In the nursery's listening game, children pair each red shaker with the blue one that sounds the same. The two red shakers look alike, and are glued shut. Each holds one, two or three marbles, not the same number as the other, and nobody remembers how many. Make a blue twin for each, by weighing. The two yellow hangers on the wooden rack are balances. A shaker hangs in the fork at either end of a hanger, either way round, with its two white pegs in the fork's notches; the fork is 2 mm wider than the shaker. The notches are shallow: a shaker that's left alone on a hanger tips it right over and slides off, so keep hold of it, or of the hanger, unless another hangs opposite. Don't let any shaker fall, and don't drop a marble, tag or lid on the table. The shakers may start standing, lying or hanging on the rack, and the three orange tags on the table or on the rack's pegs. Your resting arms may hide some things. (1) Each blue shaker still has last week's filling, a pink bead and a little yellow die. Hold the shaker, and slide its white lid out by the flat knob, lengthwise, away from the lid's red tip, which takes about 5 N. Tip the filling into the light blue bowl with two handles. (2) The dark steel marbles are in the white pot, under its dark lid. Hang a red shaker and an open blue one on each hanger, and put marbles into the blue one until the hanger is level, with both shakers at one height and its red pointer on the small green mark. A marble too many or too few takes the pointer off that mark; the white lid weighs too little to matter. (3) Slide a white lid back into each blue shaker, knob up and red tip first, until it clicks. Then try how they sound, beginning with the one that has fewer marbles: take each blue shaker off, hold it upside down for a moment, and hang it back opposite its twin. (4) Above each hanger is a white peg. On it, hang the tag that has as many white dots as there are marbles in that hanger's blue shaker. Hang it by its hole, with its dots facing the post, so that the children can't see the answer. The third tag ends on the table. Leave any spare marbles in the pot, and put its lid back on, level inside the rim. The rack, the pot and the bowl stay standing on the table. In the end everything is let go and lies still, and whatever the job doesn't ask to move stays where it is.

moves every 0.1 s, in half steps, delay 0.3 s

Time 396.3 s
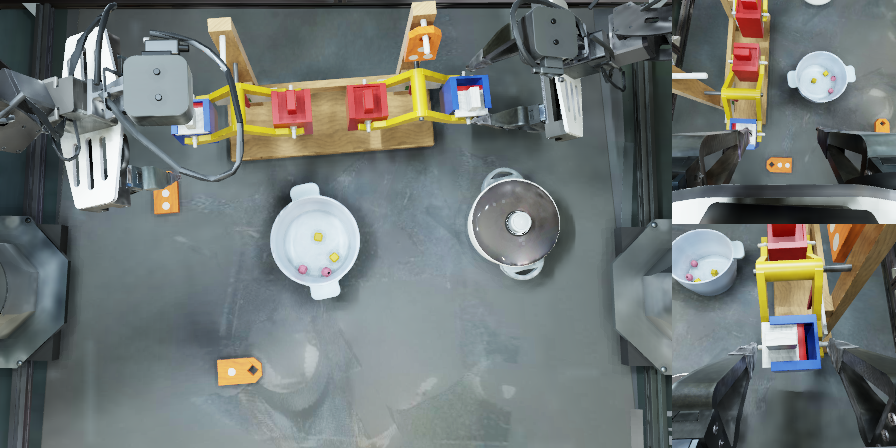C583 R543672310423564495493499600057 L462647289543590502490502600059

L508484491502504494500
L508482491502504494500
L508482494502502494500
L508482491502504494500
L509482492502504494500
L509482492502504494500
L509482492502504494500
L509482492504504493500
L509482492504504493500
L508484494502502494500
L507486495502502494500
L507486495502502494500
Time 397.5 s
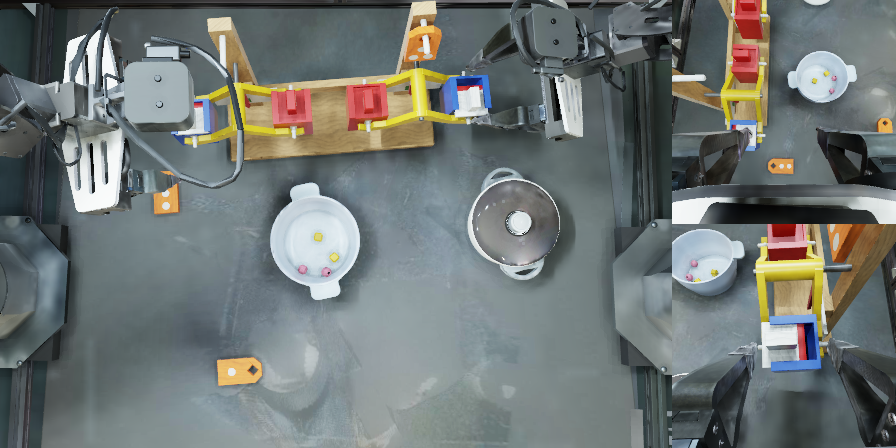C583 R543672310423564495493499600057 L462648288543590503491500600059

L505486494
L505486494
L505486494
L505486494
L505486494
L505486494
L505486494
L507488495
L507492498
L504494498
L503494500
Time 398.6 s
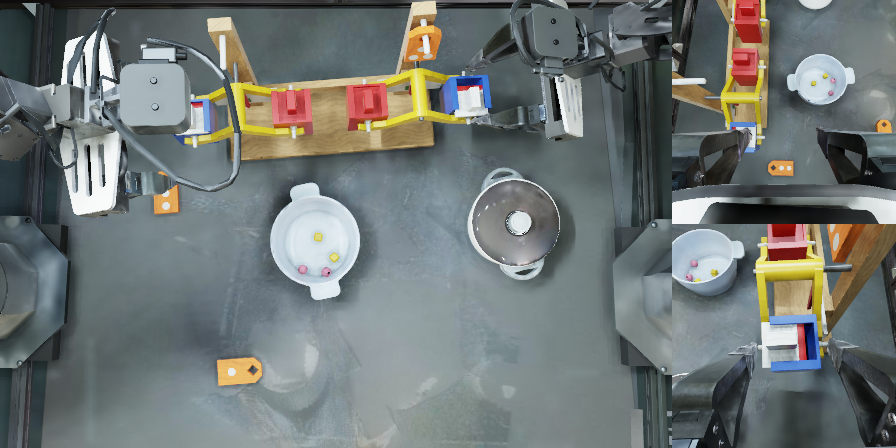C583 R543672310423564495493499600057 L462647288544590504492500600059

L503494500
L503494500
L503494500
L503494500
L503494500
L503496500
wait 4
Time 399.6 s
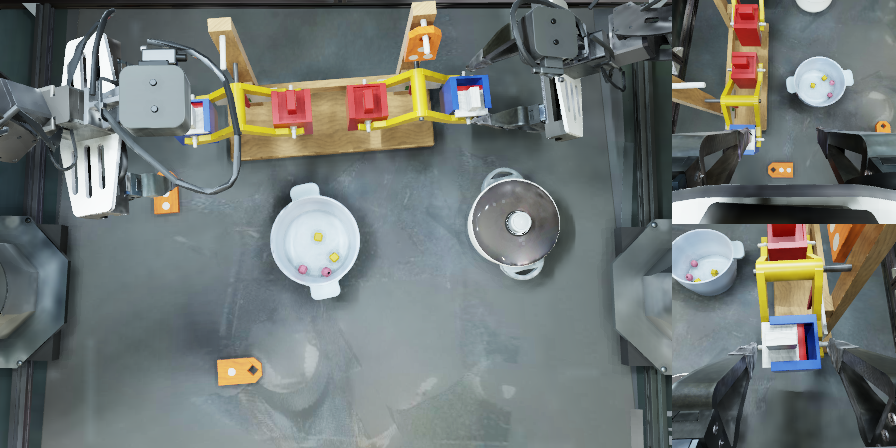C583 R543672310423564495493499600058 L463646287545589504493500600059

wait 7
L504500501498500506500
L507498504497500510500
L529504512494496510500
L548510517492496509500
L560516522492496506500
L564518523493496502500
L566522524496498499500
L565524526495498496500
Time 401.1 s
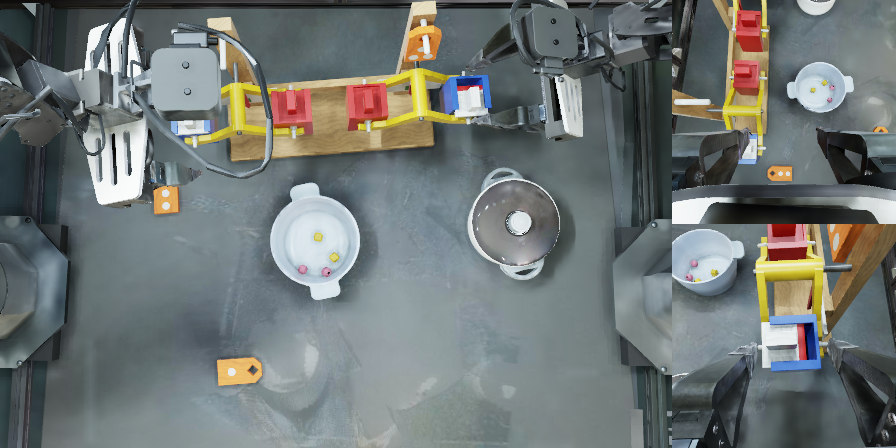C583 R543672310423564495493499600058 L469645290542591502491502600059

L563526527498500493500
L562526529499500492500
L560526535502500491500
L558526536503502490500
L556526539506502487500
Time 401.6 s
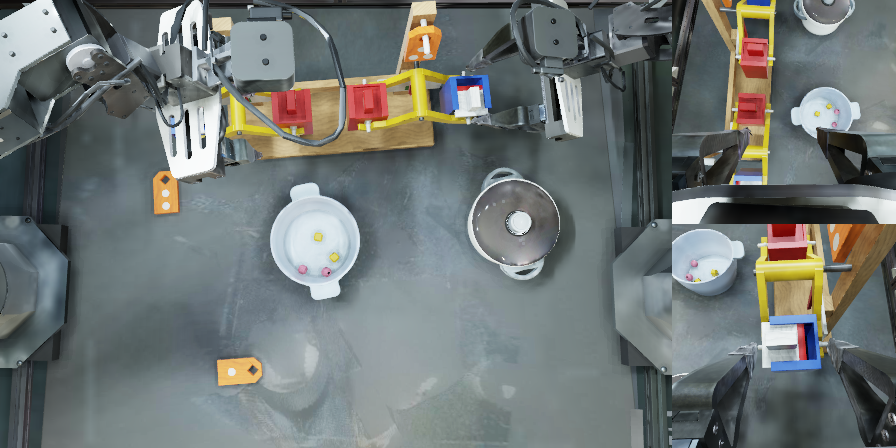C583 R543672310423564495493499600058 L483649295544590499490506599059

L550524543506502487500
L533516533505500491500
L525514532506500492500
L524512531506500492500
L524512531506500492500
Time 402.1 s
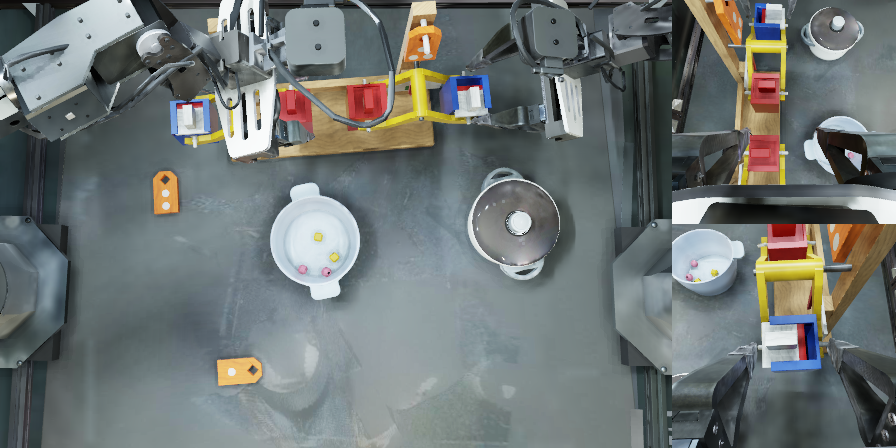C583 R543672310423564495493499600058 L496655301552586501493503600059

L518514525505500494500
L514516517
L509516511
L504512508
L503512505
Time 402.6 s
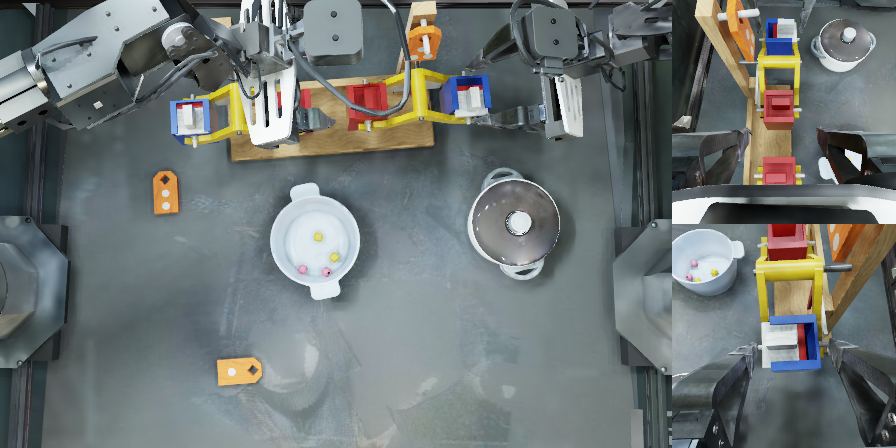C583 R543672310423564495493499600058 L501657305556583504494500600059

L505514507
L506516505
L506514505
L503510503
L502504501
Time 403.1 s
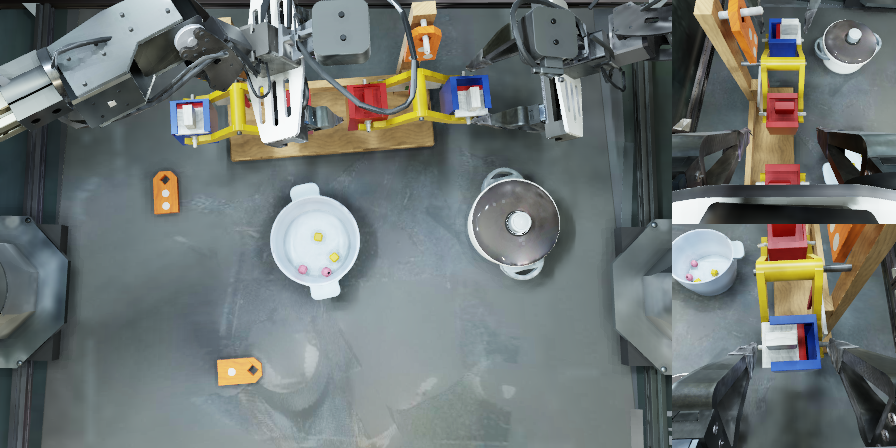C583 R543672310423564495493499600058 L503660306557582504493500600059

hold
hold
L507516501
L517530501
L521538502
L521536500
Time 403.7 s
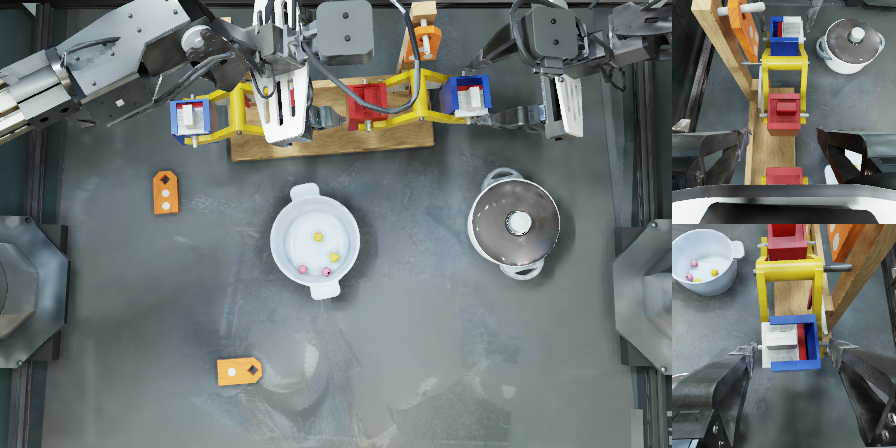C583 R543672310423564495493499600058 L504662307556582504493500600059

L514528499
L511522499
L511518499
L508518499
L508516499
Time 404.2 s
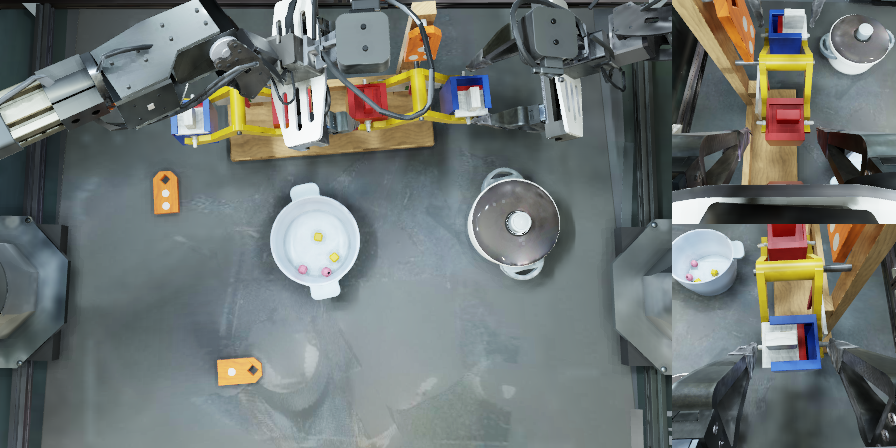C583 R543672310423564495493499600058 L508668308557582504493499600059

L507510498
L507510498
L508508499
L507508501
L504502501
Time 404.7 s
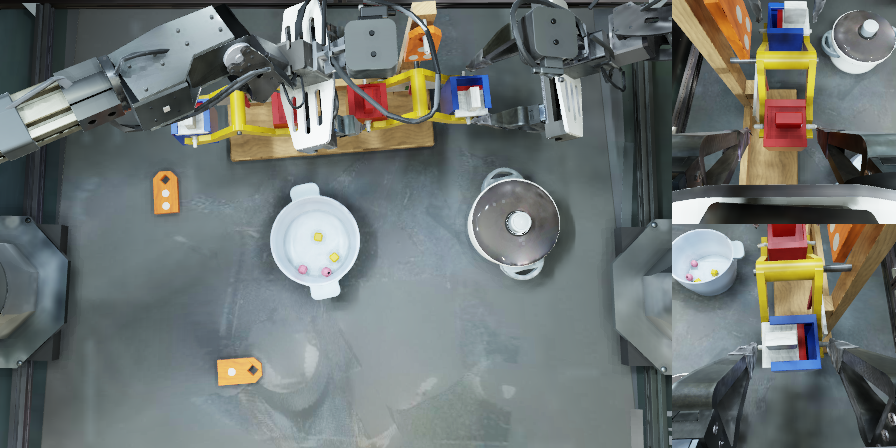C583 R543672310423564495493499600058 L509672308556583504493500600059

L503498500
L503496500
L501496498
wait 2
R500498500500500500460 L500498500502500501460
R502498501500500500460 L500498500502500501460
R500500503500500500460 L500498500500500500460
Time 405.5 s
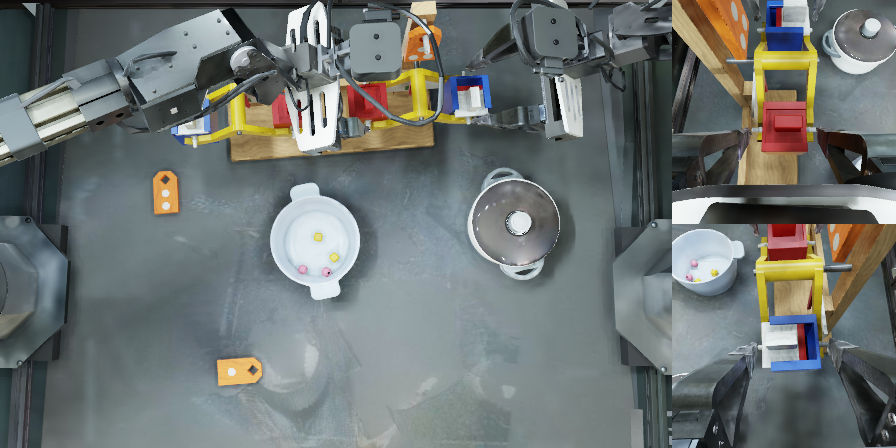C583 R543672310423564495493499600058 L510673308556583504493500600059

R500500500500500500461 L499498502500498500461
R500500500500500500460 L499500502500498500461
R500500500500500500460 L499498502500498500461
hold
hold
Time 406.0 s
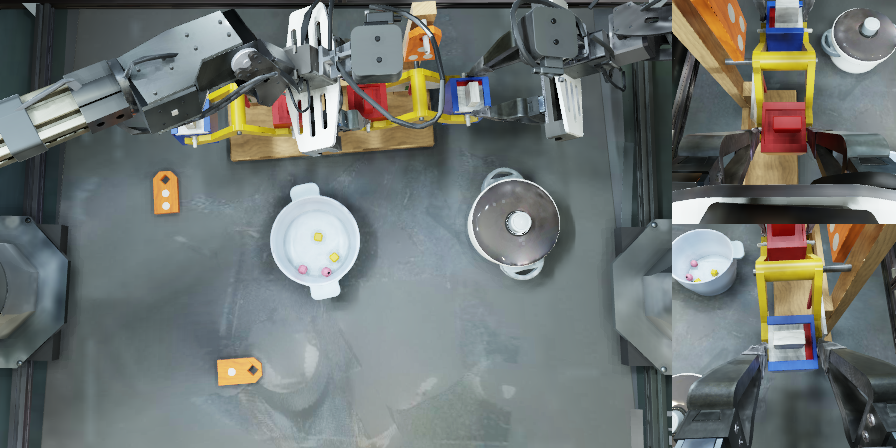C583 R543672310423564496493499600040 L511673307556583505494499600040

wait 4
R503498500
R504494501
R507490501
R510488501
R514486502
R517488501
R520488501
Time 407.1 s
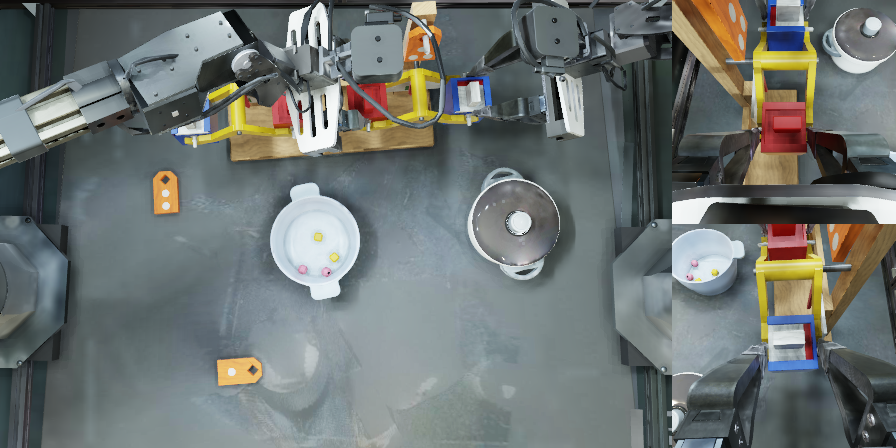C583 R544672310423564495493499600040 L510673307556583505493499600040

R523490501
R534492503
R543494502
R548492502
R548492502
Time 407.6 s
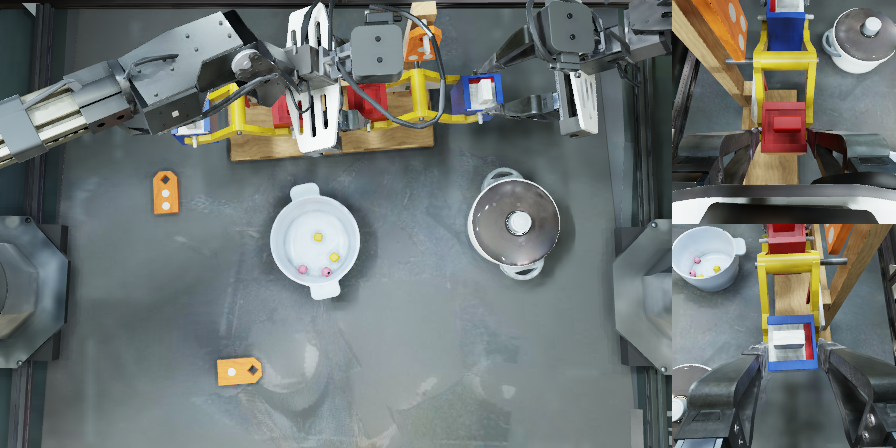C583 R547671310424564495493499600040 L510673307556583505493499600040

R541490501501496508490
R533490499498494514490
R525484495496492526490
R521482491494492532490
R515476492492494538490
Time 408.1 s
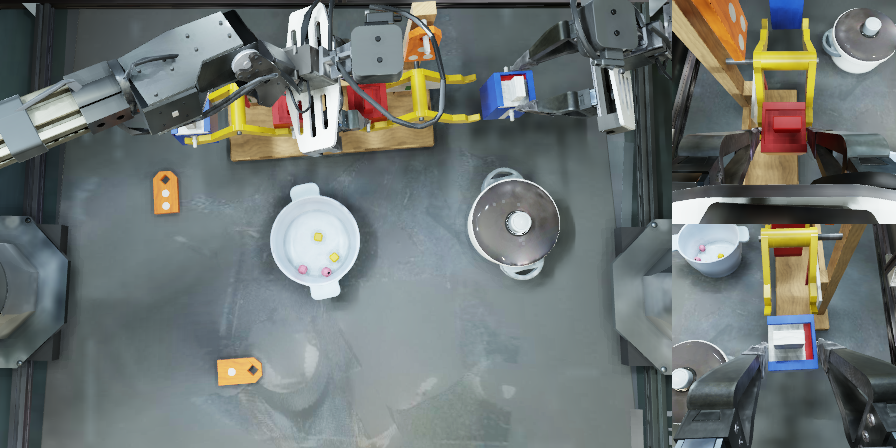C583 R555670311423563494491499600040 L510673307556583505493499600040

R508468494491496542490
R502464494491498545490
R500462497490500546490
R497460497490502546490
R497458500491504548490
